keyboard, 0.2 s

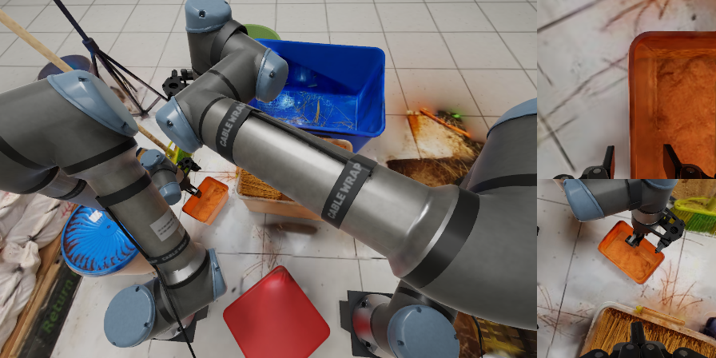R -166 498 387, -20 98 -4, -19 0 98, 0. L -359 919 388, 15 99 1, 86 -13 -49, 45. Camera 1015, -2 89 45, 100 3 0

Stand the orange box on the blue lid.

L> f2 x1
